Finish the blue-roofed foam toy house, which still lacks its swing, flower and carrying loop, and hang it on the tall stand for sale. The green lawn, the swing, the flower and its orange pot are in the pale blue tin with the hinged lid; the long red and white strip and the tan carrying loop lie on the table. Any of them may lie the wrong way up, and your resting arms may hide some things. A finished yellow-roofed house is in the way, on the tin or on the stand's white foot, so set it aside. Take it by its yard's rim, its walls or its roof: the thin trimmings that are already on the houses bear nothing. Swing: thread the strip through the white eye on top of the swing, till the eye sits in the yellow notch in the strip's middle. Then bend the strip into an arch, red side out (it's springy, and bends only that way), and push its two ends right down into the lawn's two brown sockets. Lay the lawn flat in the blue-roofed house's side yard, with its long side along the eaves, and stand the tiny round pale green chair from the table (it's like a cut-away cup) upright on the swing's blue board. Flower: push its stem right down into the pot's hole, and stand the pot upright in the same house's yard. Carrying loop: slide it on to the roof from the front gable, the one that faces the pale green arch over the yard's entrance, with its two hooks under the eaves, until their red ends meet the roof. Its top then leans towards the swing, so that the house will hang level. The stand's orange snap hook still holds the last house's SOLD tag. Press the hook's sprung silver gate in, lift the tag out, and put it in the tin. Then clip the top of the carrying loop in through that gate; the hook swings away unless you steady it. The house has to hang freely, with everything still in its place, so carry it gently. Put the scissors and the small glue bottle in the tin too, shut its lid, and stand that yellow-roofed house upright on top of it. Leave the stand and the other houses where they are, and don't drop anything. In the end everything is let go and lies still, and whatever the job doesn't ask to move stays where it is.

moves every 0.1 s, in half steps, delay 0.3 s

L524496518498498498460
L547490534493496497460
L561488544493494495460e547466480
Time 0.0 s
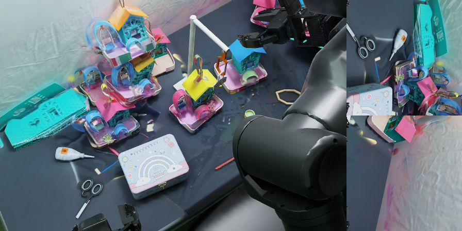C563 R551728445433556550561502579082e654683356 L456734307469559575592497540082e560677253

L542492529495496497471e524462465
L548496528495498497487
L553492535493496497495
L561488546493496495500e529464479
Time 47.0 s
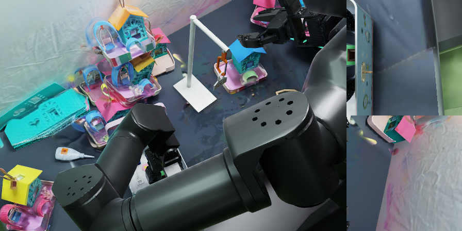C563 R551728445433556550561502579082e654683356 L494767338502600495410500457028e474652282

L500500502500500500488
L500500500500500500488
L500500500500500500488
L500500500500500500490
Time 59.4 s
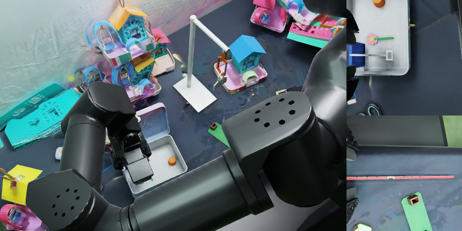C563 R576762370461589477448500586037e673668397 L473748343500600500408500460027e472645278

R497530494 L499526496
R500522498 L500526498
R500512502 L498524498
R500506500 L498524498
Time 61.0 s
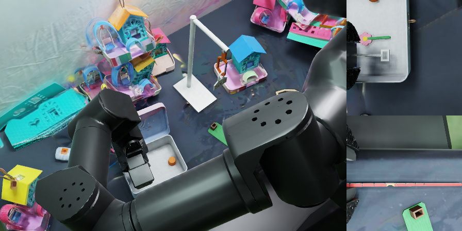C563 R576770366461589477448500586037e671671394 L473759344501600501408501461002e473650281

hold
hold
hold
hold
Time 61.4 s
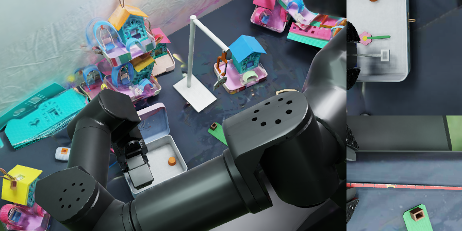C563 R577770366461589476448500586037e672669395 L473759344501600501408501460002e473650281

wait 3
R503498516495504507500
R506496533492506514500
R512504534497504509500
R518504523495504509484
R520500513492504514484
R528506521494506511487
R525506514494506509494
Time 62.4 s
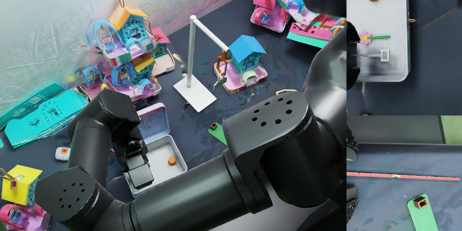C563 R577768369452584473451500587034e676665397 L473759344501600501408501460002e473649281

R522506510495504507500
R520504509497502507500
R518504509497502507500
R518504509495504507500
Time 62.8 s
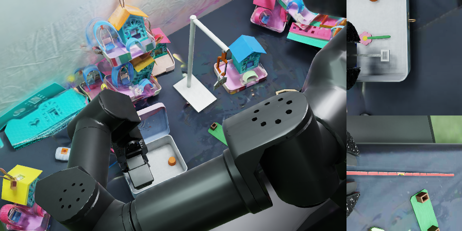C563 R581768372445579472454500589022e679660399 L473759343501600501408501460002e473649281

R516504509495504505500
R511504506
R507504503
hold
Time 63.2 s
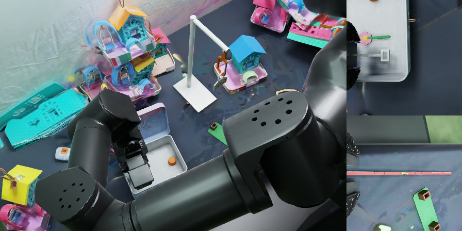C563 R583768373440574470455500589021e680657399 L473759344501600501408501460003e473649281

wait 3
R500504502
R500506500
R498506500
R498506498
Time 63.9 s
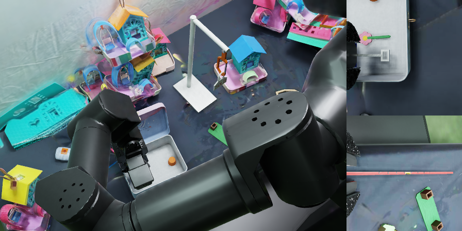C563 R585769374440574470456500590021e680657400 L473759343501600501408501460003e473649281

R498506500
R498506498
R500508500
R500500500
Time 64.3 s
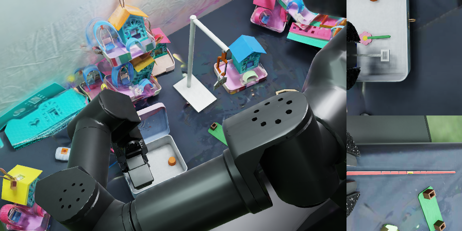C563 R585770374440574470456500590021e680657399 L473759343501600501408501460003e473649281

R500500500500500500500
hold
hold
R500498500
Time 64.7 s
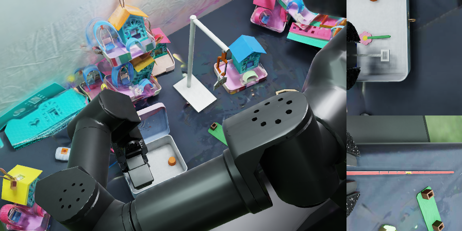C563 R584770374439574470456500590021e680658399 L473759343501600501408501460003e473649281

R500496500
R500496500500500500479
R498498500500500500479
R500500500500500500486
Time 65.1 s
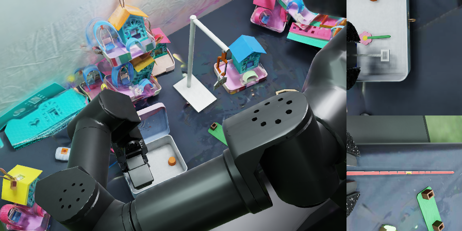C563 R584770374439574470456500590021e680658399 L473759343501600501408501460003e473649281

hold
hold
hold
hold
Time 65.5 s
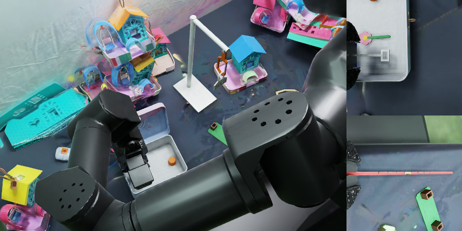C563 R584769374439573470456500590004e680657399 L473759343501600501408501460003e473649281

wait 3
R500480500 L500482498
R500458500 L500462498
R496448501505500503497 L494440501
R494450503509500506497 L491428506
R495456507519500513497 L492430503500498500498
R494460513529498517497 L496436501500496498498
R496466511532498519497 L499446492497492492498
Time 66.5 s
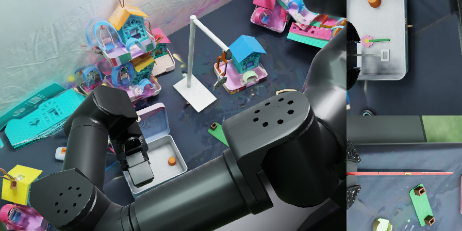C563 R584762375438574472456497590004e682652402 L474751343502600500408502460003e472646279

R496470511530500519497 L502452487494488489498
R497474509528500519497 L505462481493482483498
R497474509530500519497 L510468476492480477498
R500476512529500517497 L508476474490478477498
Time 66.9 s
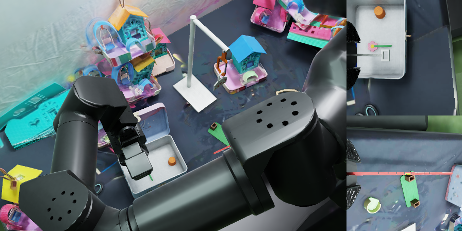C563 R583755379429570488458472586004e685647403 L475740342507600499410506456003e471642277

R500478510529500517497 L509478480490478477498
R500480514532500519497 L513484483490478475498
R500480512529502517497 L516486489490478475498
R500480514529502517497 L519490495490478475498
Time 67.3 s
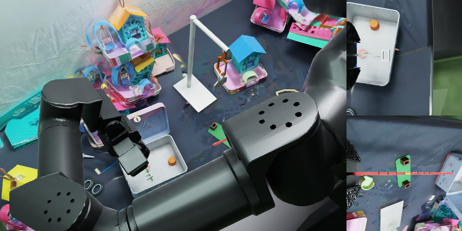C563 R581749382420560503464448577004e686646400 L478734337524597496420517443003e471640276

R498480514531500517497 L520492499490478475498
R500482514531500517497 L521496502490478475498
R497480517532502519497 L523496506492478475498
R497480519532502519497 L526498508492480475498
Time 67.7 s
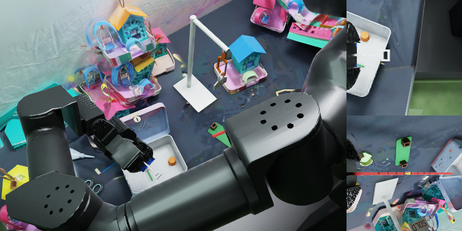C563 R581744386412546515473427563004e687647395 L483731336543590495435527429003e470640278

R497480519532500519497 L525498506490480475498
R497478519531500517497 L525500506490480475498
R495478519531502517497 L525500506490478475498
R495478519532502519497 L527500505490480475498
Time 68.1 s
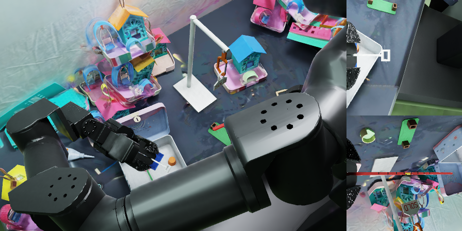C563 R580739389407528524485411544004e687651390 L488730338560580499453533418003e470642281

R495480519534500518497 L527500503490480475498
R496480521534500518497 L527500503489480473498e513530502
R495478519532502519497 L527500503489480473498e514532498
R496490513518502511497 L528502509489478473498
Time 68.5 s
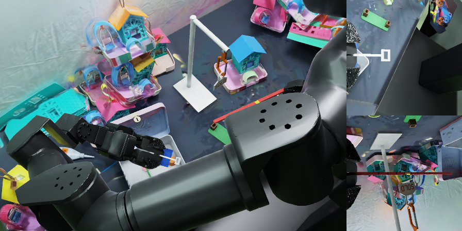C563 R580734393405509529498402522004e685655386 L494729340573568505473535410003e471646284

R497500505507500503497 L526502512490478475498
L528504511490480475498
L529506513492480475498
L529508517491480473498
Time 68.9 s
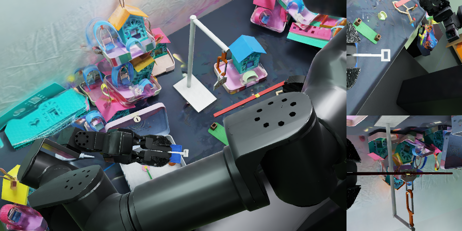C563 R579731396405494530508400505004e683660383 L499729342583554513495532405003e474651284

L527510518489480473498
L528512523489480473498
L528512523489480473498
L531514527491478473498
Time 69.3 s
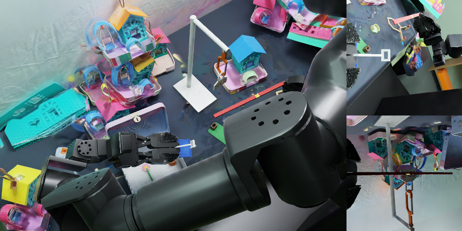C563 R579731396405494529508400504004e683660383 L505730346589539525516525404003e477657285

L531514527491478473498
L532514531491478471498
L530512531491480473498e532534494
L524508518495488483498e521522492
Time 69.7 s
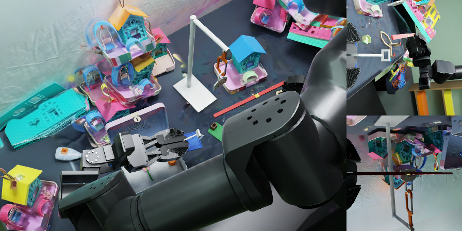C563 R579731396405494530508400504004e682660383 L510732352590524537535513407003e481663285

L519502515498492490498
L515500518499492492498
L518500519499492492498
L515500514499496494498
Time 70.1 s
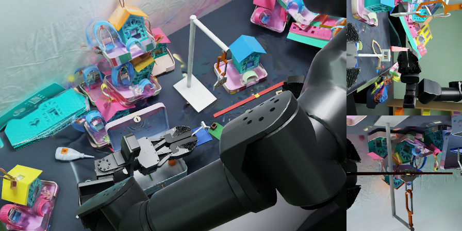C563 R579731396405494530508400504004e682660383 L515734357587512547547502412003e486669285

L512500512
L510498512
L510498510
L508498509
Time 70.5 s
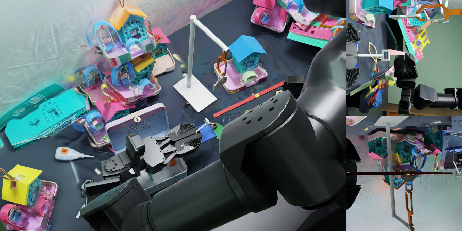C563 R579731396405494530508400504004e682660383 L518735359586510550550499413003e487670285

L508498511
L508498511
L503496508
L499496506
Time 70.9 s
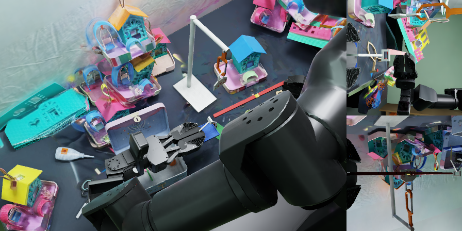C563 R579730396405494530508400504004e682660383 L520735360586510550550499413003e487670285

L497496507
L497498505
L497496505
L499498504
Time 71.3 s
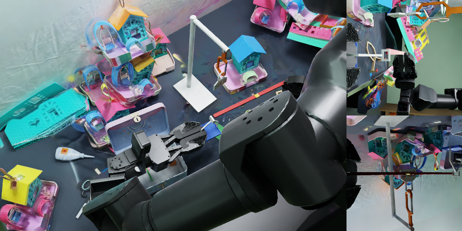C563 R579730396405494530508400504004e682660383 L521735361586509550550499413003e487670286

L499498504
L498498502
L498498502
L498498502
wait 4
L499500504
L497502505
L497502505
L498502502
hold
hold
R498500500 L506500497
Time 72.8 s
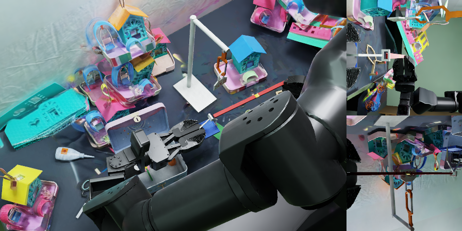C563 R579730396405494530508400504004e682660383 L520735362586509551551499414003e487671286

R496500499 L508502501
R493500497 L511502504
R493500495 L511502504
R493500497 L511502506
R495498497 L511502506
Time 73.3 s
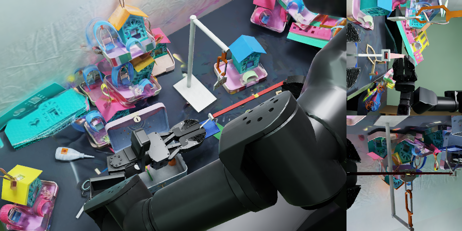C563 R578731396405494530508400504004e682661383 L521735363586509550550499414003e487671287

R489498494 L518502511
R484498491 L525502516
R482498489 L532502519
R482498491 L529502517
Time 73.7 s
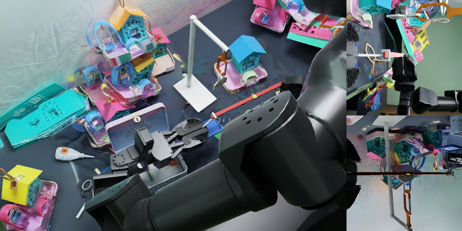C563 R577730395405494529508400504004e682661382 L523736364586509550550499414003e488671287

R482498489 L529504517
R482498489 L529504517
R484498491 L529502517
R486498492 L523502514
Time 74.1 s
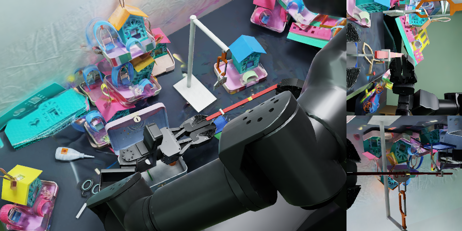C563 R573730393405494529508400504004e681663380 L529736367586509550550499414003e488672288

R489498494 L518502511
R493498497 L511502506
R495498497 L509502506
R495500497 L509502506
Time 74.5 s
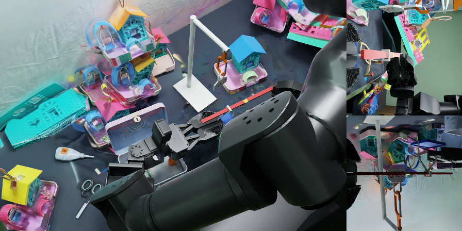C563 R570730391405494530508400504004e680664379 L533737370586509550550499413003e488672289

R495500497 L512500508
R495500497 L511502506
R493500497 L511502506
R493500497 L509502506
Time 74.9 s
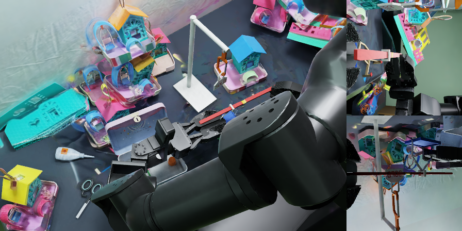C563 R569729390405494530508400504004e680664378 L535737371586509550550499413003e488672290

R496500499 L507502505
L505500503e505504493
Le505504493
hold
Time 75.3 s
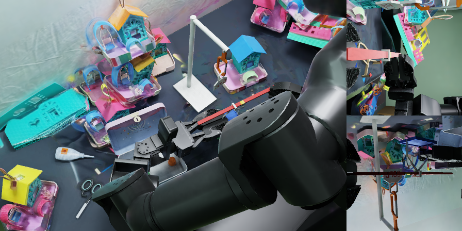C563 R568729390405494530508400504004e680665378 L537737372586509550550499413003e489673290

hold
hold
hold
R498500498 L506502501
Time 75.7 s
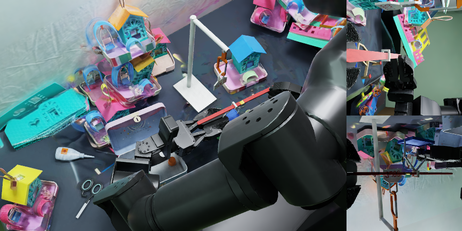C563 R568729390405494530508400504004e679665378 L537737372586509550551499414003e489673290

R495500497 L511502504
R493498495 L511502506
R493498497 L510502508
R494498499 L508500509
R494498499 L508502509
R493498497 L510502508
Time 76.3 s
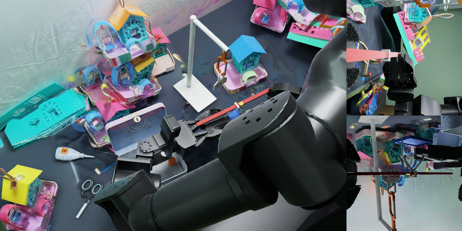C563 R567729389405494529508400504004e679665377 L539737372587509549550499413003e489673290

R496500499 L507502507
L503504506
L501506504
L500506502
